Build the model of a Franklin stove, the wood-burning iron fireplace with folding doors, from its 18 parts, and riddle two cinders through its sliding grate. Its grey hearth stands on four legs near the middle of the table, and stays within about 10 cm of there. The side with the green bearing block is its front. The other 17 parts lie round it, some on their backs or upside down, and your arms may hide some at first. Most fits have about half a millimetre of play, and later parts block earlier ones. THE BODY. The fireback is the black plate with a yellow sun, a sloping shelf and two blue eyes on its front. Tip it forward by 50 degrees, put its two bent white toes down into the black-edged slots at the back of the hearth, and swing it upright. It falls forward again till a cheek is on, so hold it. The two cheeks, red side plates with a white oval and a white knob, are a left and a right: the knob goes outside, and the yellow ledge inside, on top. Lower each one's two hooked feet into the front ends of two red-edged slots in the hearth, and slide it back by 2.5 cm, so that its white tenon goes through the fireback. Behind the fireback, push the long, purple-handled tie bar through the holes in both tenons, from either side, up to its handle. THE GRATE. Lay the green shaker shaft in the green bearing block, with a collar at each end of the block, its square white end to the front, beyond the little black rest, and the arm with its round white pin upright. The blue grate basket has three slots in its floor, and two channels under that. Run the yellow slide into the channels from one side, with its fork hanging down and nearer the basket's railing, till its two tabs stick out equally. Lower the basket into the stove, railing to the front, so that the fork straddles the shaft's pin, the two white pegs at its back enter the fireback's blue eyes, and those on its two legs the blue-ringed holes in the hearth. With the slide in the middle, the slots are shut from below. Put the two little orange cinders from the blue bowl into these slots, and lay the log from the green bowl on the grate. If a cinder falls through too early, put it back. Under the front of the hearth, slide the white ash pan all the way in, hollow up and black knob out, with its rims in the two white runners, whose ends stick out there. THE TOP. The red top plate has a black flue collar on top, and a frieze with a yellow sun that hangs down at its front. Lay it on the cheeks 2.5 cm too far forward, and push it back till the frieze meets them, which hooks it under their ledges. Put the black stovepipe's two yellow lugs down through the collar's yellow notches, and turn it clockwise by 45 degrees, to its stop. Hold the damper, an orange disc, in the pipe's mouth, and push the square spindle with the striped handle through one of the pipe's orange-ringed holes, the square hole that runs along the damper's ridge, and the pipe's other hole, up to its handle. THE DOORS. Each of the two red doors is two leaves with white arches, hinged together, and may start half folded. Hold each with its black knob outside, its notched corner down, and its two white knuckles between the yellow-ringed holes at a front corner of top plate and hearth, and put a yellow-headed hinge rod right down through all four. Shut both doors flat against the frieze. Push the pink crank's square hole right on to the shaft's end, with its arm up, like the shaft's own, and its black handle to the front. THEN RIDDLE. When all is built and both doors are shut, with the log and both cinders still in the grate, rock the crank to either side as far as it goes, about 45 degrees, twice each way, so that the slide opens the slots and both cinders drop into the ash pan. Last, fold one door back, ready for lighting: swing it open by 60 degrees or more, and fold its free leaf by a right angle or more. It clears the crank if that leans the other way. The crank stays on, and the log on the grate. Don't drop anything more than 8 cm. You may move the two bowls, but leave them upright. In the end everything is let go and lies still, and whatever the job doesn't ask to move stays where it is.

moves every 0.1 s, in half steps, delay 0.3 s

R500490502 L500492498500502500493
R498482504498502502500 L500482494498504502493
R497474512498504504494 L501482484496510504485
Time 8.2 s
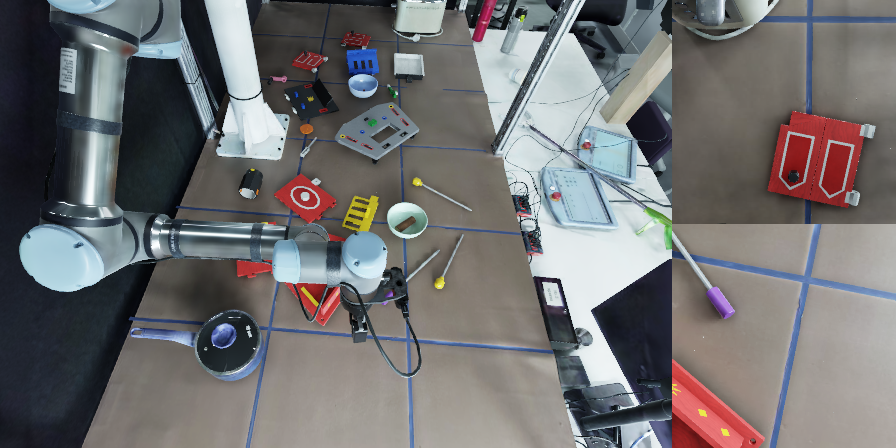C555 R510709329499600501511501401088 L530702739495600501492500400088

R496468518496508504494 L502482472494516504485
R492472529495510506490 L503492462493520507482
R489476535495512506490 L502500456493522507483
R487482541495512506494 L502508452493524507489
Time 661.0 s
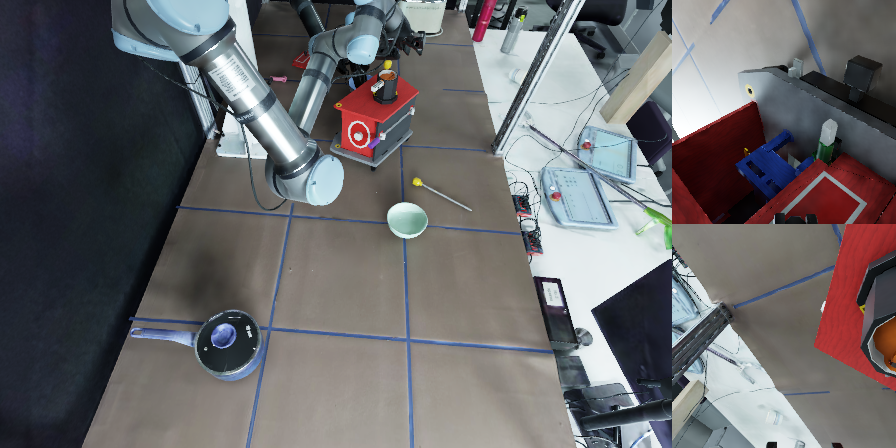C555 R562654526557572539422532554039 L526716547512555418545571554016

R518478456486494497500
R518478454486494497500
R518480454486492497500
R518480454486492497500
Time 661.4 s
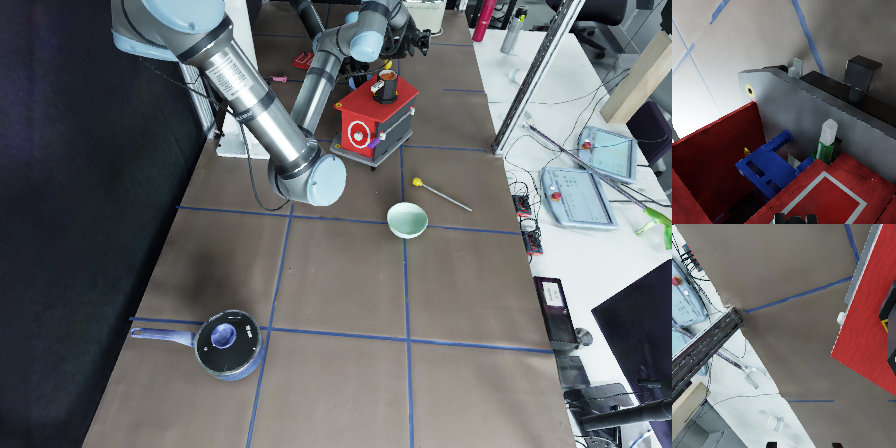C555 R565652521557574536421536550039 L527716547512555418545571554016

R516484455486494497500
R514490453486494497500
R512492451486494497500
R512494449486494497500
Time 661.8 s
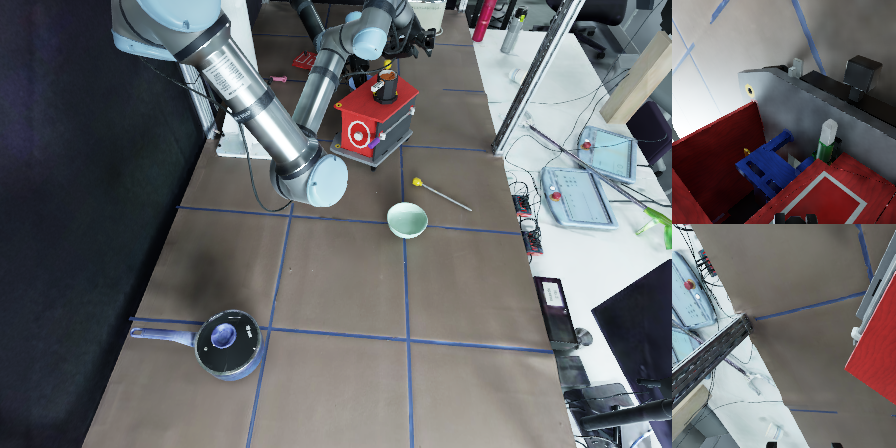C555 R567650516556576534420539545039 L527716547512555418545571554016

R512496449486494497500
R512496451486494499500
R510500451486494499500
R508504451488496499500
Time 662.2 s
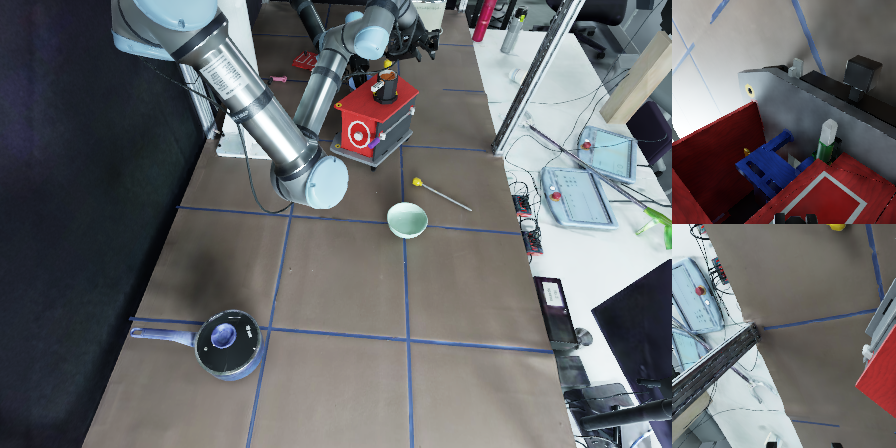C555 R569650510556577530419543540039 L527716547512555418545571554016

R506508451488496497500
R504510452488496497500
R502514454490496497500
R502518456490496495500
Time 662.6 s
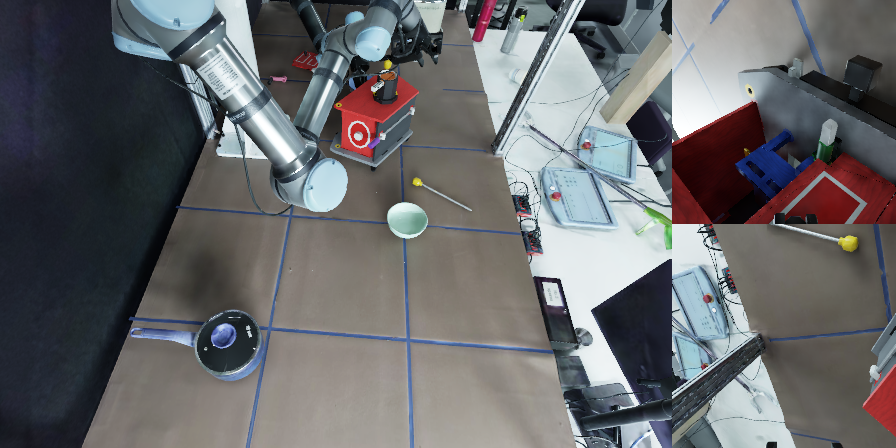C555 R570650504555579527418545536039 L527716547512555418545571554016

R501522458492496495500
R499522460492494495500
R497526464494494495500
R495530468494494495500
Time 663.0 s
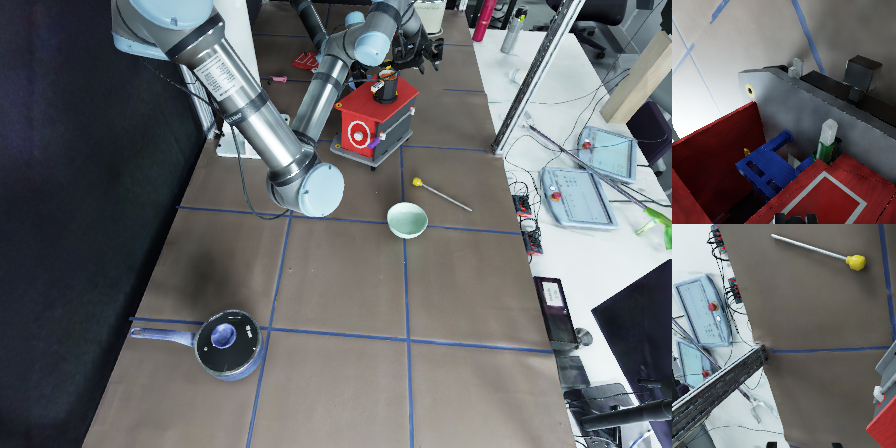C555 R570653499556579524418547532039 L527716547512555418545571554016

R494534472496494494500
R492536475496494494500
R492536475496494494500
R492534477498494494500
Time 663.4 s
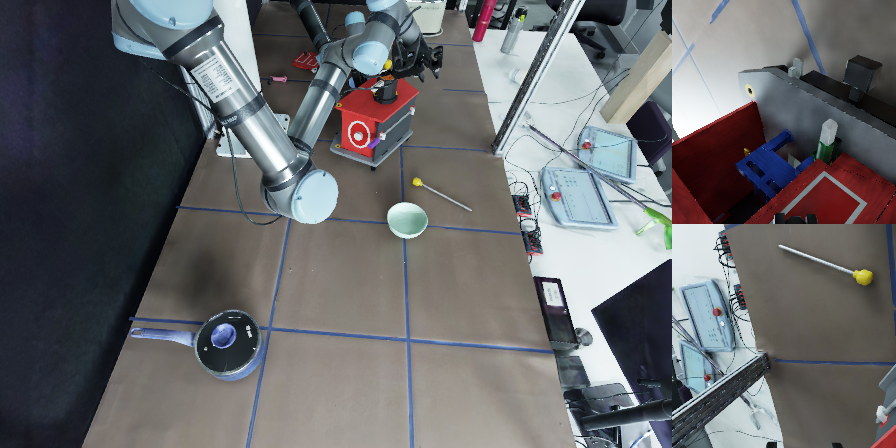C555 R570656494557579523418550529039 L527716547512555418545571554016

R490536479497494492500
R491538483499492492500
R491540485499492492500
R489540485499492492500
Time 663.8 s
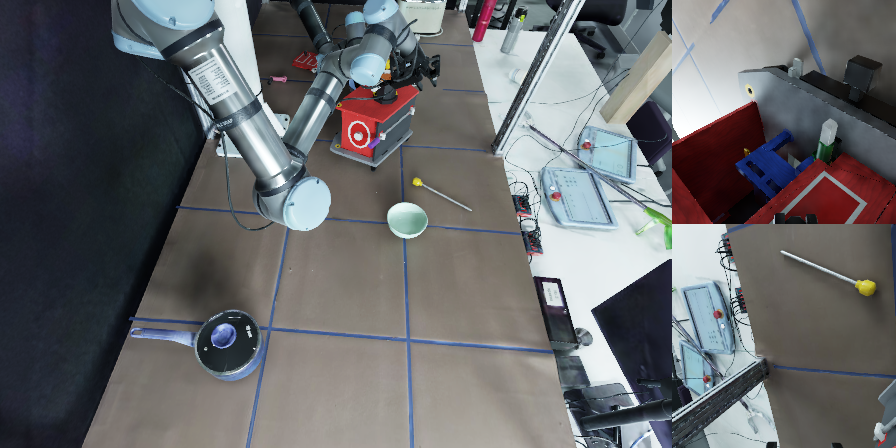C555 R569661491558578523419552526039 L527716547512555418545571554016

R489542487499492492500
R491542487499492492500
R491542487499492492500
R491542487499492492500
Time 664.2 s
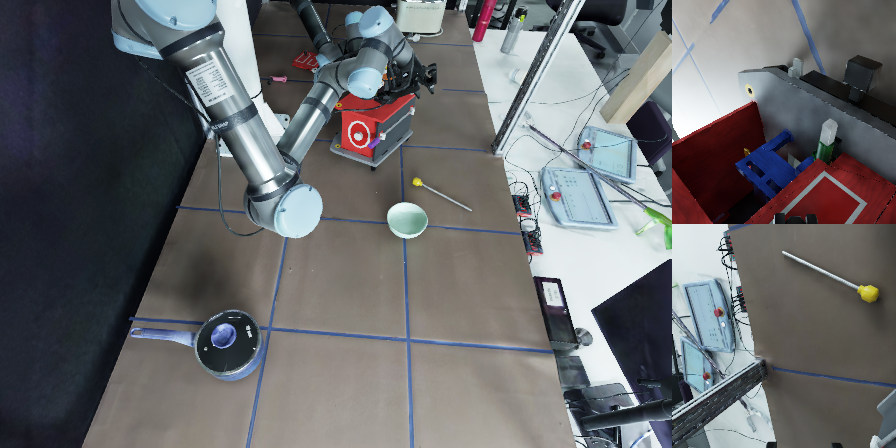C555 R568666489559577524420555524039 L527716547512555418545571554016

R491542489499492492500
R491544489499492492500
R491544491501492490500
R491546491501492490500
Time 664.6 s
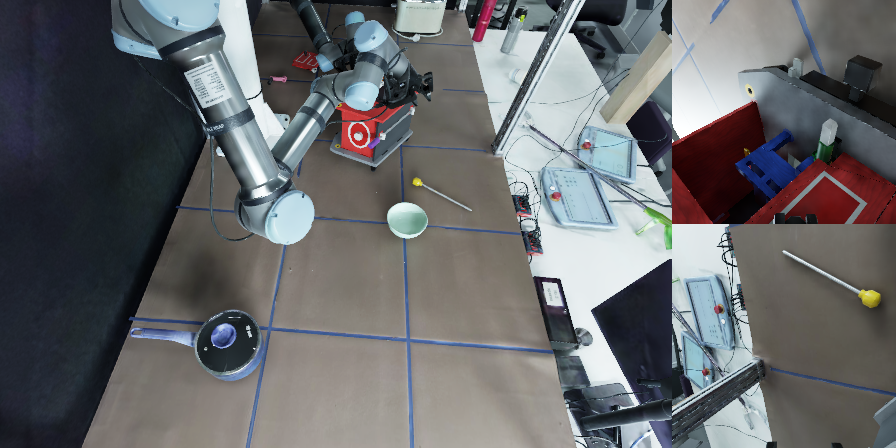C555 R567671487561575526421557521039 L527716547512555418545571554016

R491546493501492490500
R491546493501490490500
R491546493501490490500
R491544493499490490500
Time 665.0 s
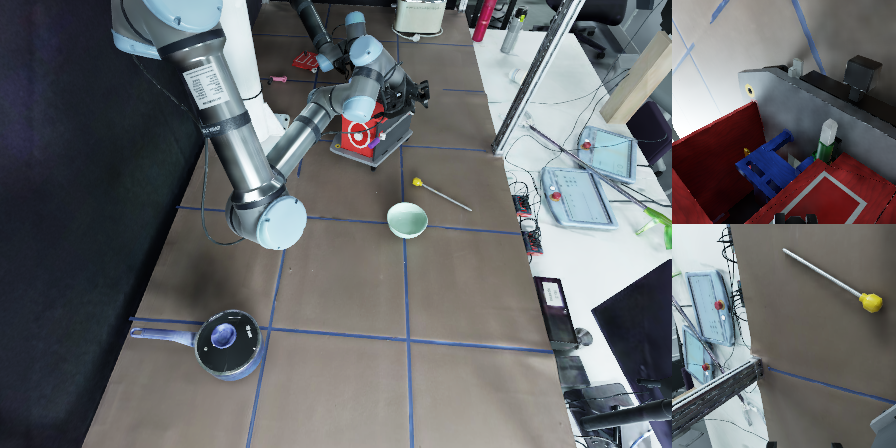C555 R565677486563573528422560518039 L527716547512555418545571554016

R491544493499490490500
R492544495499490490500
R492544495499490490500
R492546495499490490500
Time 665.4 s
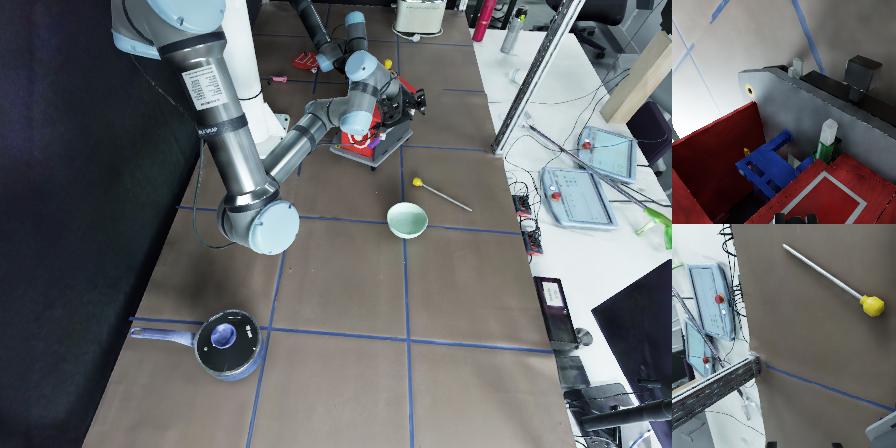C555 R564683485564570531424563515039 L527716547512555418545571554016

R492546495499490490500
R492546495499490490500
R492546495501490490500
R494544495501492490500
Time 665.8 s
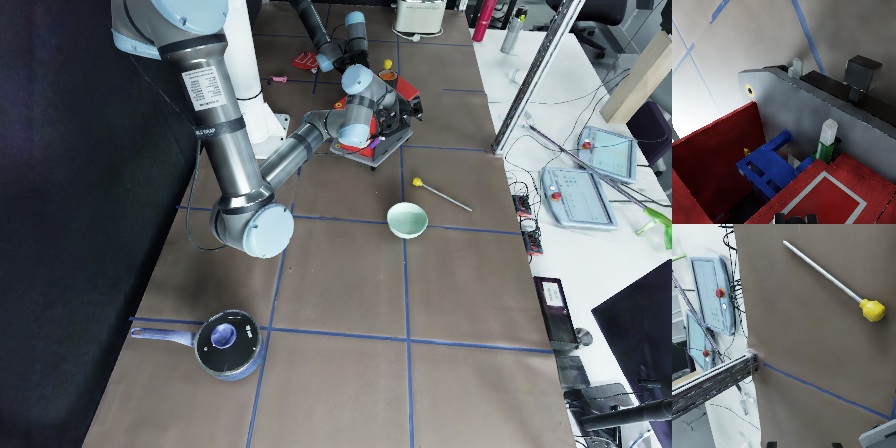C555 R563688484566567534426566512039 L527716547512555418545571554016

R493544493499492490500
R495544492499492490500
R495544490497490490500
R495544490497490490500
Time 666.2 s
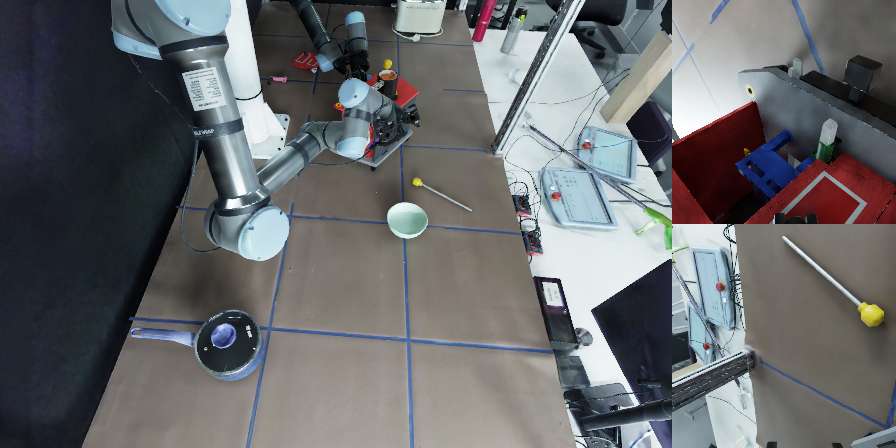C555 R562694484567565536428569509039 L527716547512555418545571554016

R495544490497490490500
R495542492497492492500
R496534494497492492500
R497530492498494494500
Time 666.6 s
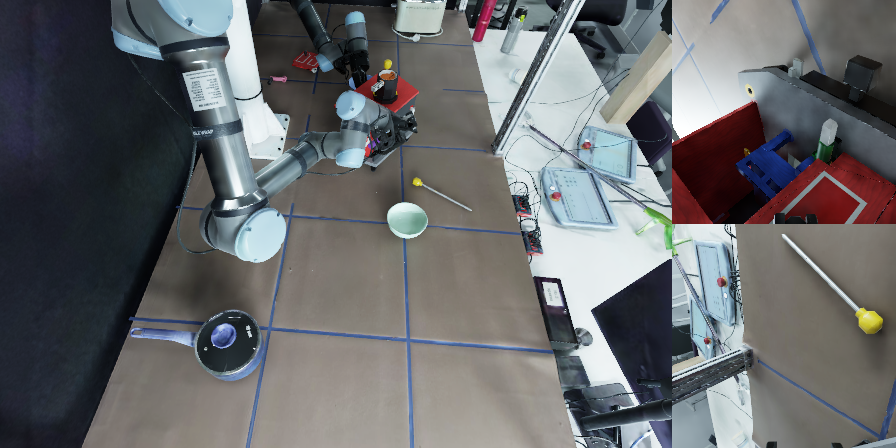C555 R562699483568563538430572506039 L527716547512555418545571554016

R499526490498494494500
R499524490498494494500
R501524488498494494500
R501522490498494494500
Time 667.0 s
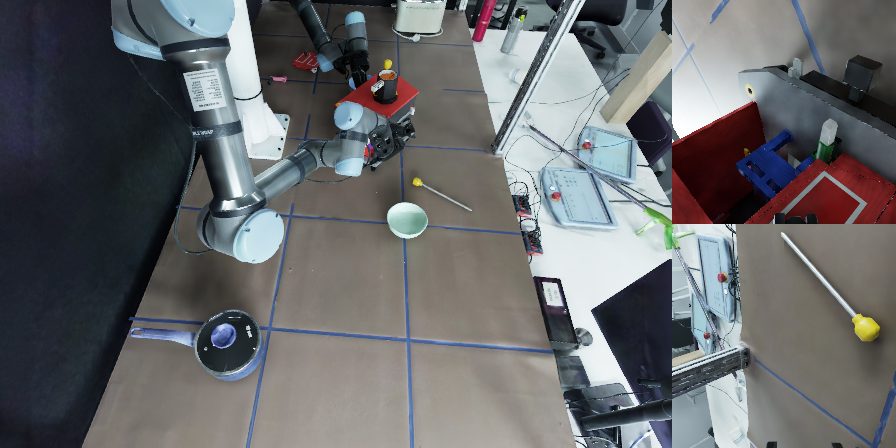C555 R561704481569561540433574503039 L527716547512555418545571554016

R501520490498496494500
R501518492498496496500
R501516492
R501514492498496496500
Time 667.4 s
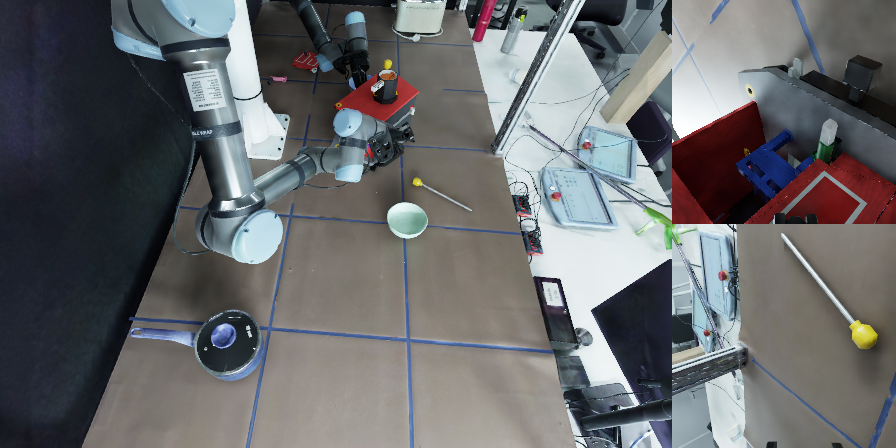C555 R561707480569560541434575500039 L527716547512555418545571554016

R501510492
R501508492
R501508492
R501506494498498496500
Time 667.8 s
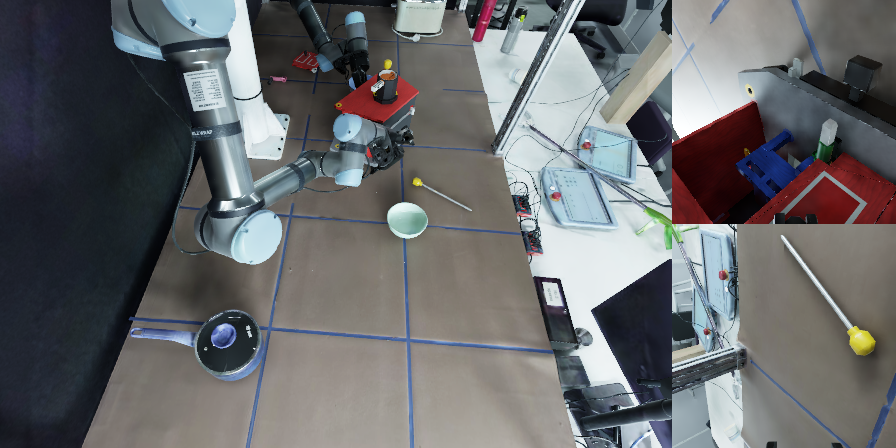C555 R561710479569559541435576499039 L527716547512555418545571554016

R501506494
R501504494
R501504494
R501504494
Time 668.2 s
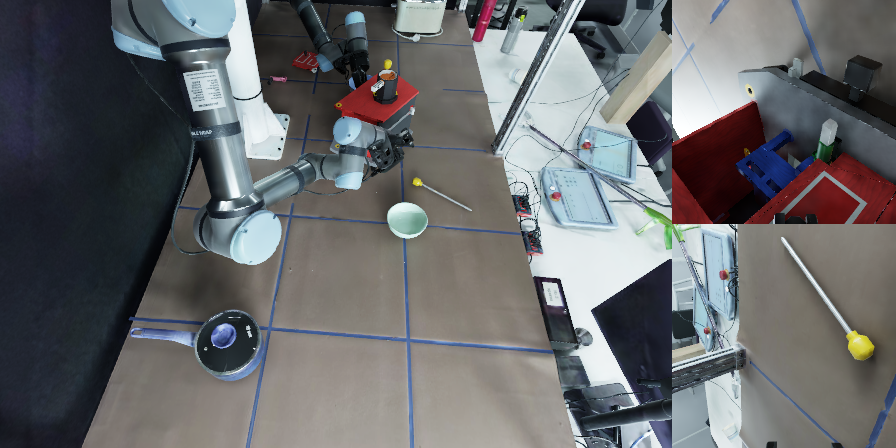C555 R561711478569559542436577498039 L527716547512555418545571554016

R502504496
R504502496498498498500
R503502494
R503502494
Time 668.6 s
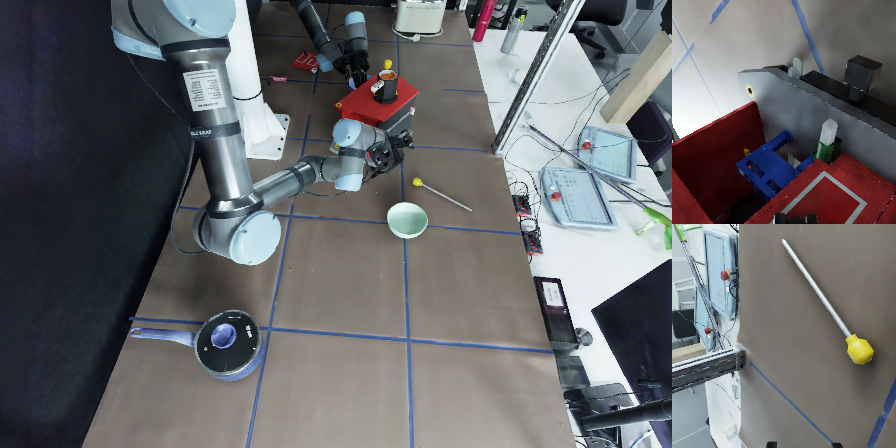C555 R561712477570559542437577497039 L527716547512555418545571554016

R503502494
R503500492
R505500492
R503498494
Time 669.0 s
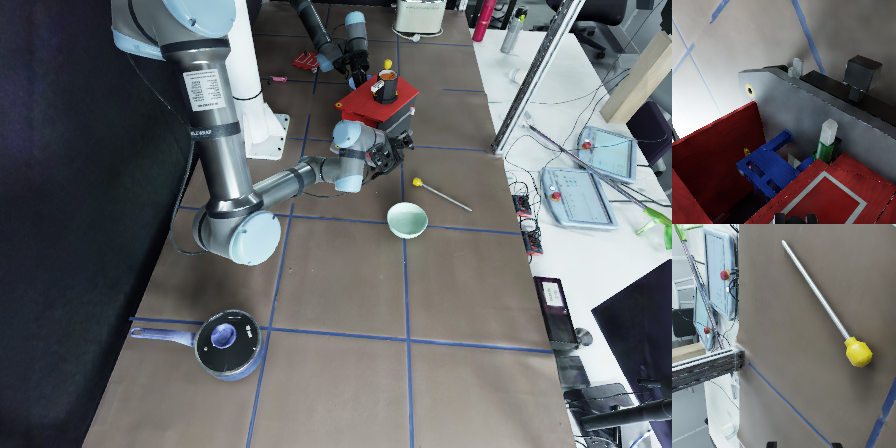C555 R561712477570559542437578496039 L527716547512555418545571554016

R504498496
R504496498
R504496498
R504496498
